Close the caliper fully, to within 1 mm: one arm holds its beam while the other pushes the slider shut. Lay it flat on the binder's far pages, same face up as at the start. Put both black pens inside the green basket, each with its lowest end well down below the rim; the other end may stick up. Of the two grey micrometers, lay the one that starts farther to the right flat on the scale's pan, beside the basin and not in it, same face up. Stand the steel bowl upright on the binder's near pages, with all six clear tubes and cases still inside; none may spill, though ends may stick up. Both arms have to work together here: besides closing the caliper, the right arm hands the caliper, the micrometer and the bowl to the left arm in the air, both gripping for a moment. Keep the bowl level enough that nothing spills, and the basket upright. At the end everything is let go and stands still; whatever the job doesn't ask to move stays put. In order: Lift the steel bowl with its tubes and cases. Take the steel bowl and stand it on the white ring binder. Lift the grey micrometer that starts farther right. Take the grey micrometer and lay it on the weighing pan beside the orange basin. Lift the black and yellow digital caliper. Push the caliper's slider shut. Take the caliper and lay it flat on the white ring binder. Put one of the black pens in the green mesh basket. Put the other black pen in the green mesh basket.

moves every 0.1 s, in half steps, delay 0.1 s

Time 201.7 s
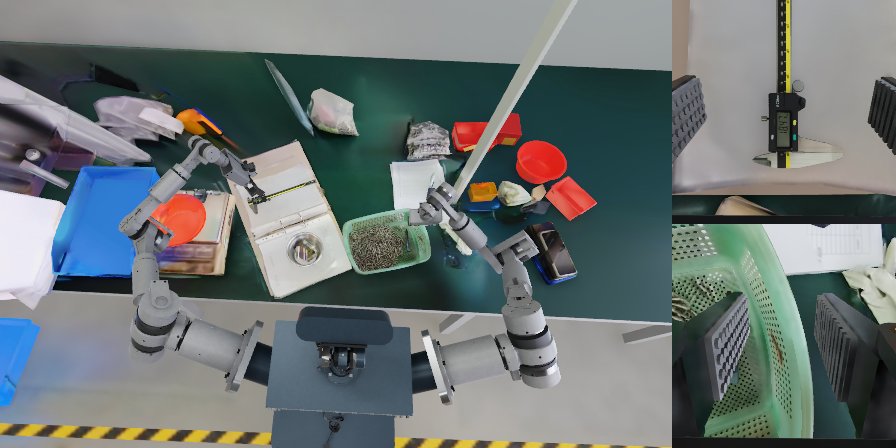C563 R584796403517592536598483495037e629754348 L434794438538591516540499408079e366732363

R611520552505508518521
R619528548507508520514e611496434
R622536540507508520511e602498425
R622542532505508518505
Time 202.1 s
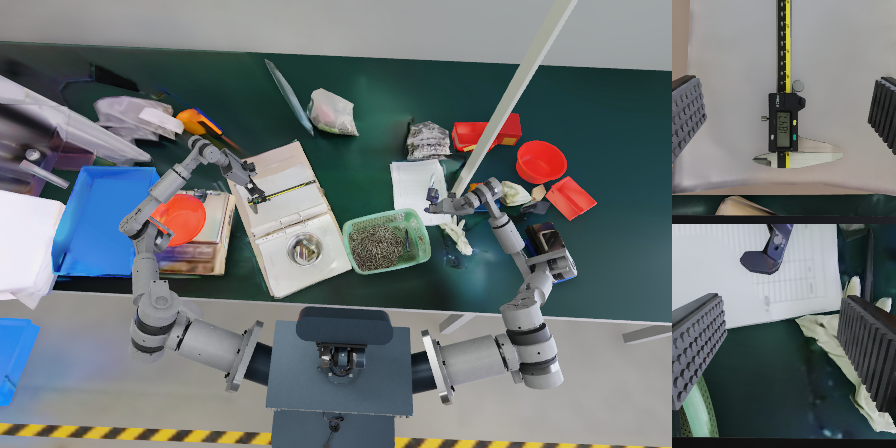C563 R606800416504591540600500490058e650754337 L434794438538591516540499408079e366732363

R605552525505506514500
R587556522503504512500
R559546515500504506500
R533534510
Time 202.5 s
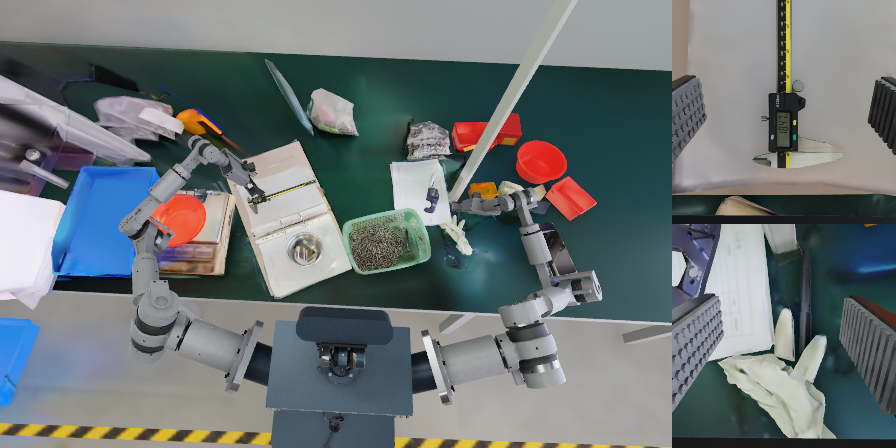C563 R626810422496590543599510487059e662755325 L434794438538591516540499408079e366732363

R512516507
R504504500
hold
hold
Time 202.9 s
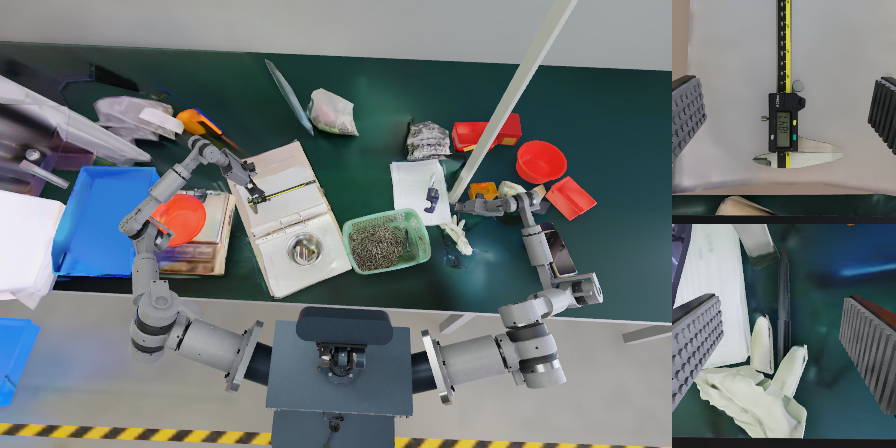C563 R629812424497590544598510486059e662755323 L434794438538591516540499408079e366732363

hold
R500508504500500502487
R502516508500498502487
R502526508500498500471
R501530512500500500484
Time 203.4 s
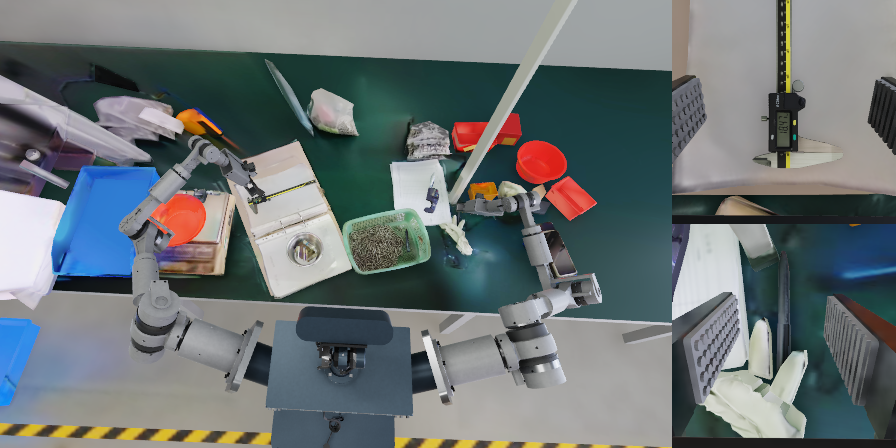C563 R629814425496590544599511487041e661756323 L434794438538591516540499408079e366732363

R499538516500500500489
R499544520
R497540516
R497530512
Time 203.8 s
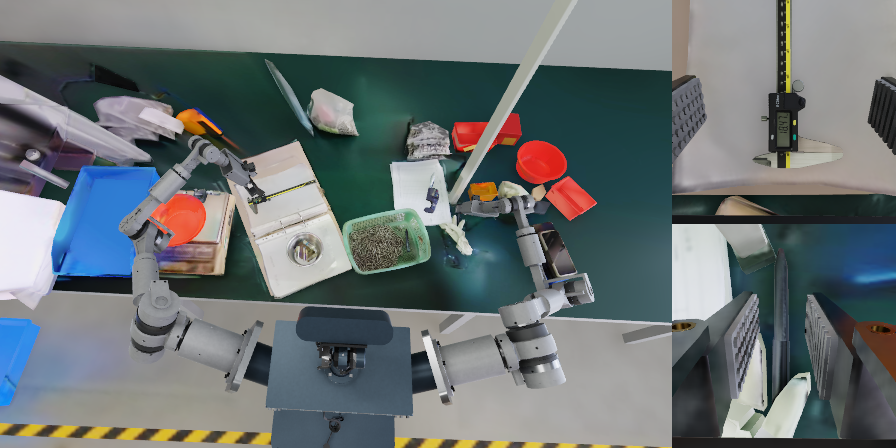C563 R629823428496590544599511487024e658759324 L434794438538591516540499408079e366732363

R498518508500500500486
R500510504500500500486
R500504502500500500479
R500500500500500500492
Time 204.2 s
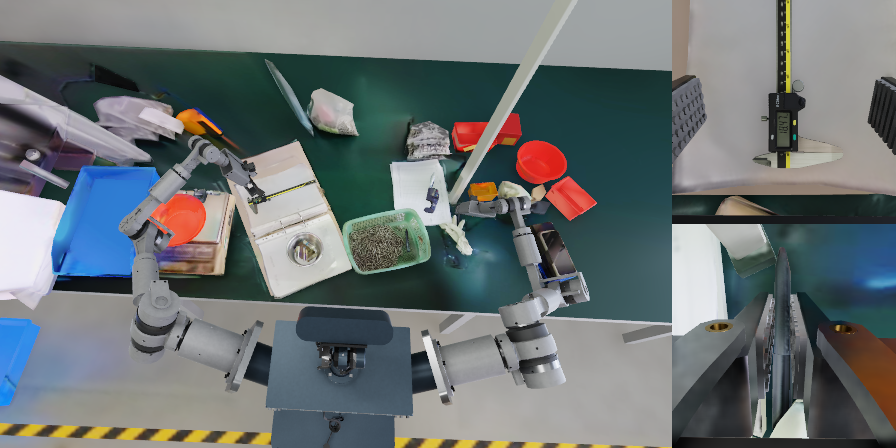C563 R629826430495590544599511487008e656760325 L434794438538591516540499408079e366732363

R500500500500500500493
R500500500500500500493
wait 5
R502500502500506500493
R504500504500512500493
R508498506500520500493
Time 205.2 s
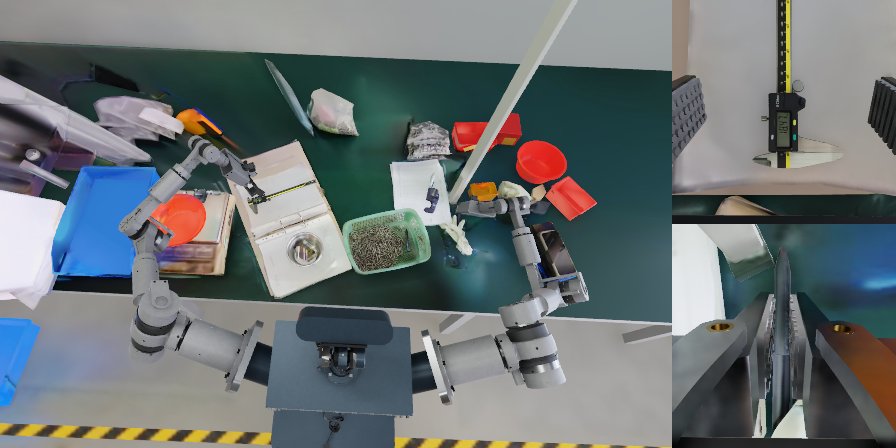C563 R629826430497590544598511484007e655760325 L434794438538591516540499408079e366732363

R512498507500528500493
R510494509500532500493
R511490511500532500493
R506474508500522500493
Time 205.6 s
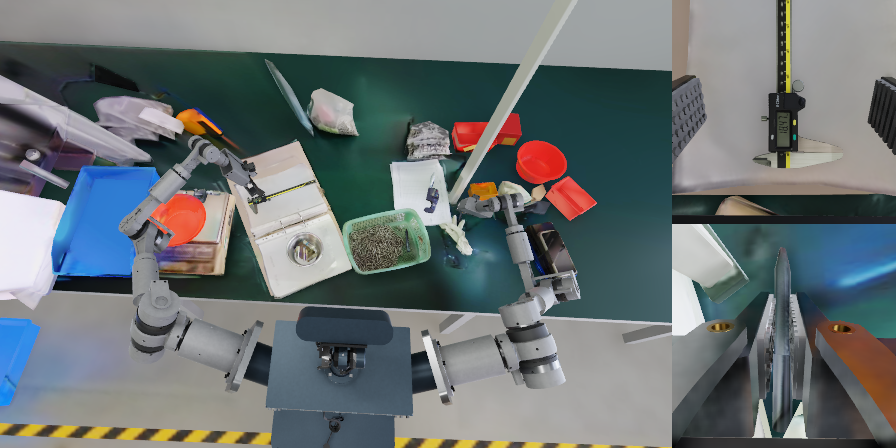C563 R632826432507590543592511463007e652762327 L434794438538591516540499408079e366732363

R500456504500514502493
R497440486500506500493
R494430468
R481436449500496498493
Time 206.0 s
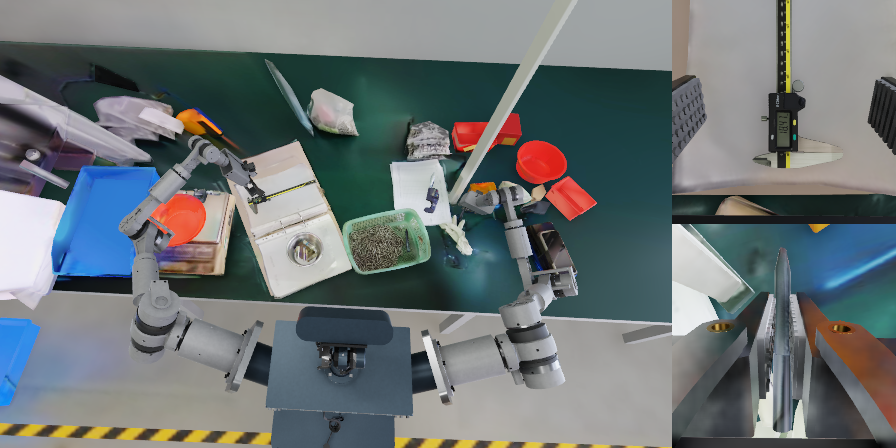C563 R632816429510590542589511455007e651760330 L434794438538591516540499408079e366732363

R467442434500494496493e511506483
R435452441498488492493e486508503
R407462453495480490493
R388466468495476488493
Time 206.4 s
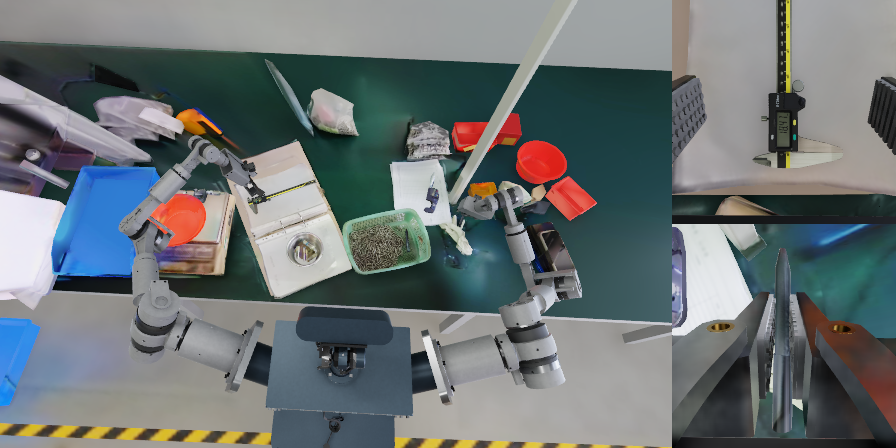C563 R622805416512591541592505461007e651760330 L434794438538591516540499408079e366732363

R383472478497474486493
R383476484497474486493
R389480482497476486493
R389482476499476486493
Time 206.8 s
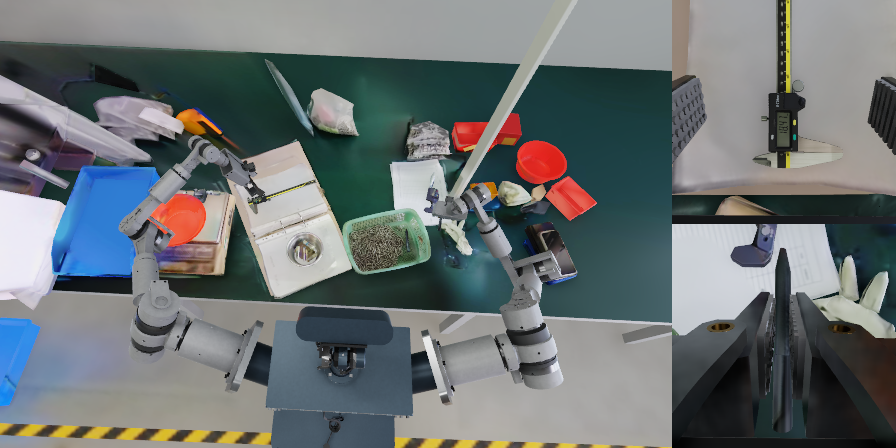C563 R598800411514591540597495478007e639759340 L434794438538591516540499408079e366732363

R388488470499476486493
R394500463499480490493
R402512459500482492493
R434536469500490496493
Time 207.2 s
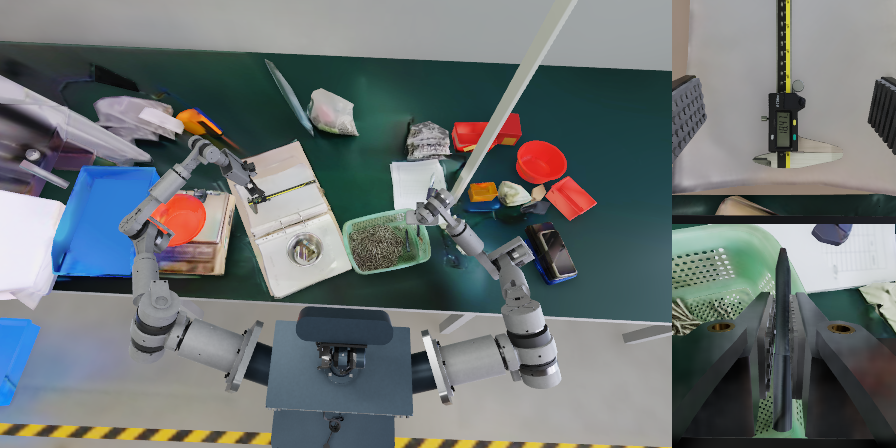C563 R576799404516589542599485494007e624759346 L434794438538591516540499408079e366732363

R461556482
R487572489e503522478
R498578494e511520475
R504564498
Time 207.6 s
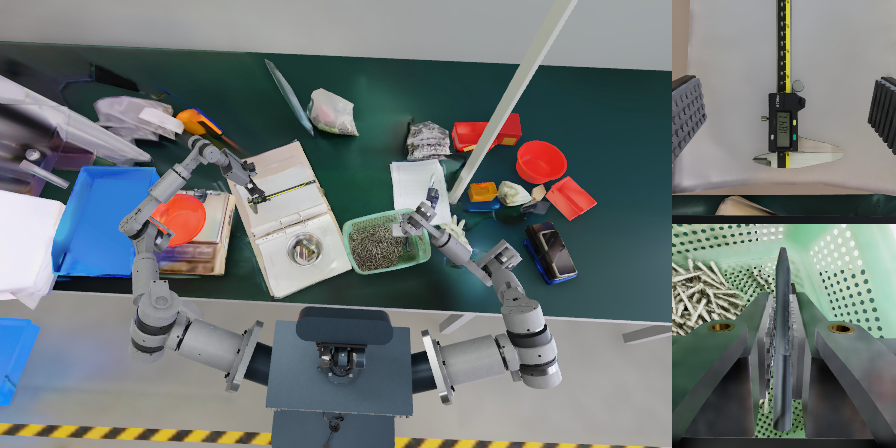C563 R568811400516589543599484496007e619763343 L434794438538591516540499408079e366732363

R504548496
R502526496498500498514
R500512498498500498506
R498504500500500500519
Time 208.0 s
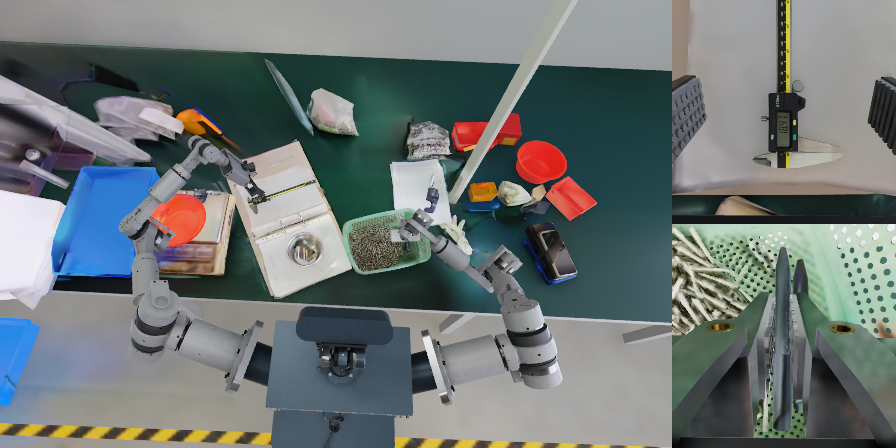C563 R569820400517589541598483496013e620766339 L434794438538591516540499408079e366732363

R500502500500500500513
R500500500500500500511
hold
hold
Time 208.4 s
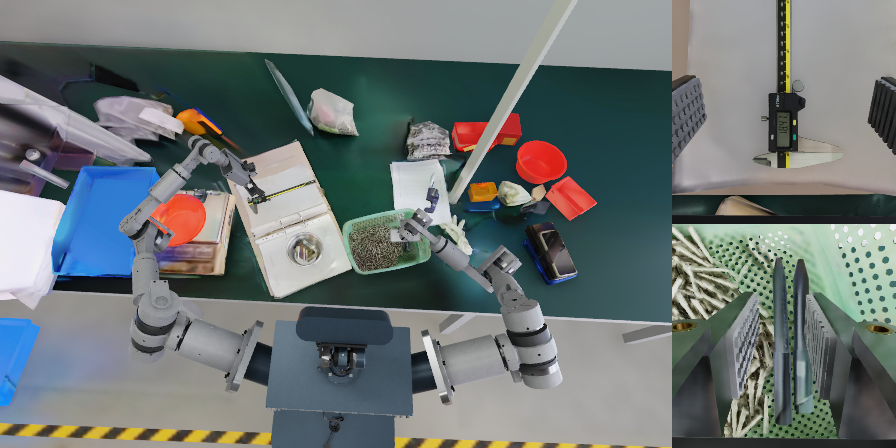C563 R569820400517589542598483496024e620766340 L434794438538591516540499408079e366732363

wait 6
R502486500
R500470500
R498438502
R500414502
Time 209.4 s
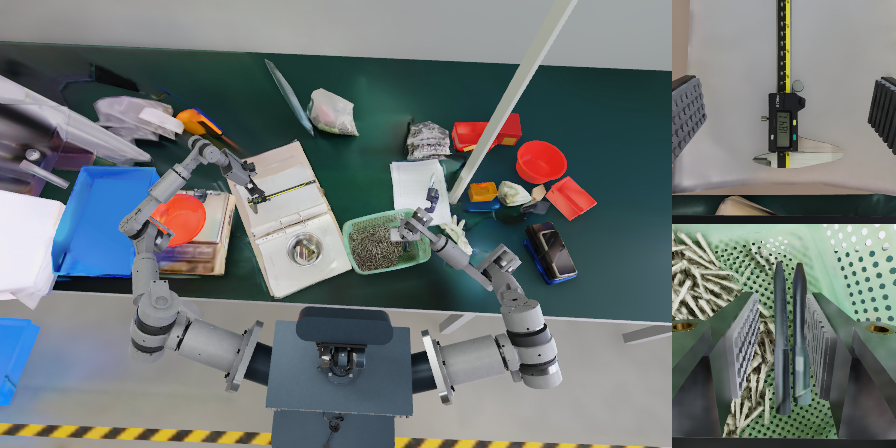C563 R569815399517589541598483496024e619765341 L434794438538591516540499408079e366732363

R500408504502500500518
R498410504502500500518
R496420504502498502540
R496430504502498502531
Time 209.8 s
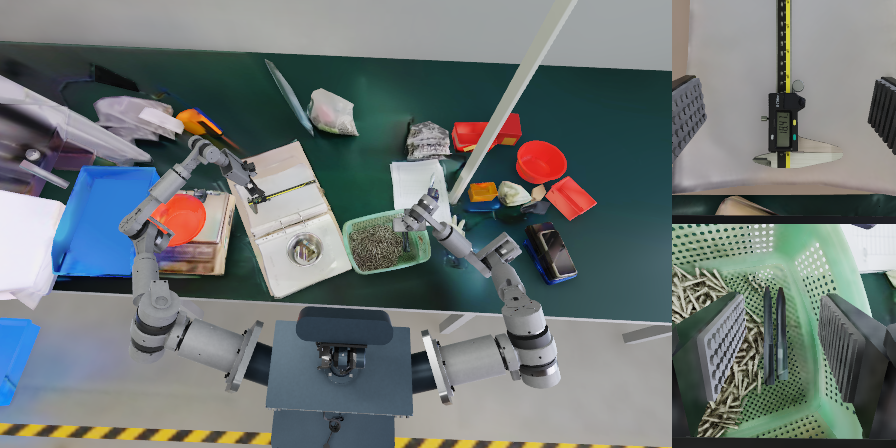C563 R569795400517589542599483497047e617756350 L434794438538591516540499408079e366732363

R500448504500500500533e498462530
R498466504500500500517e501468524
R500484504502500500510
hold
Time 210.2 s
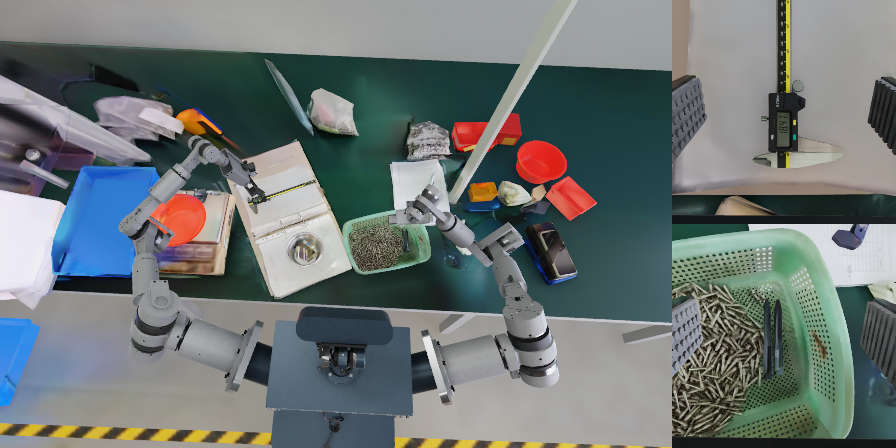C563 R569787400516589542599484497077e616751354 L434794438538591516540499408079e366732363

hold
hold
hold
hold
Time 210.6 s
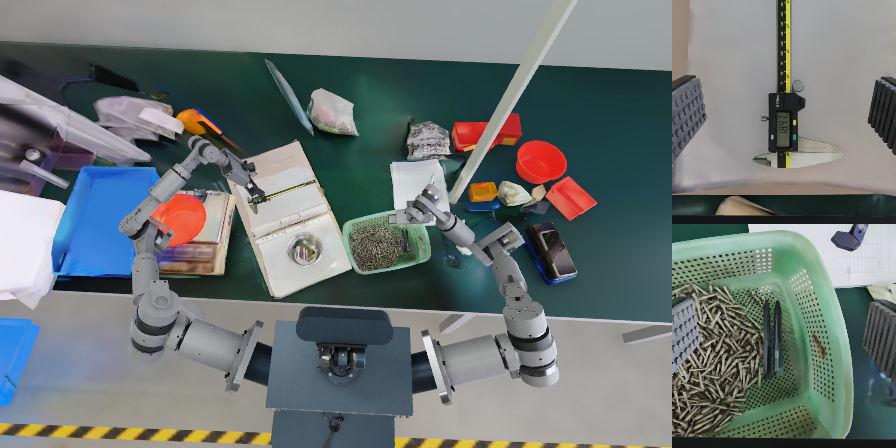C563 R569787400516589542599484497078e616751354 L434794438538591516540499408079e366732363

hold
hold
hold
hold
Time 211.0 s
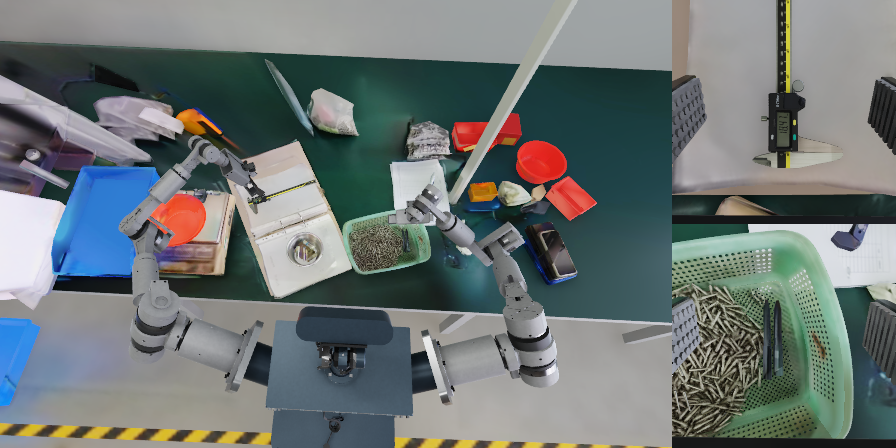C563 R569787400516589542599484497078e616751354 L434794438538591516540499408079e366732363

hold
hold
hold
hold
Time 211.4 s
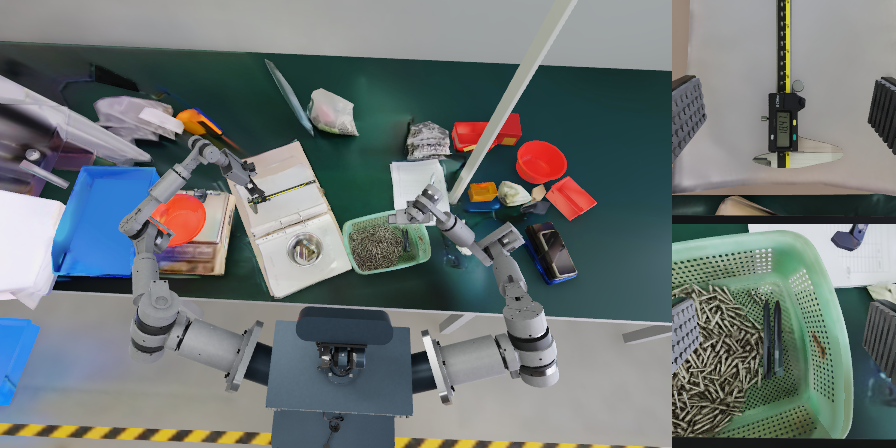C563 R569787400516589542599484497078e616751354 L434794438538591516540499408079e366732363

done
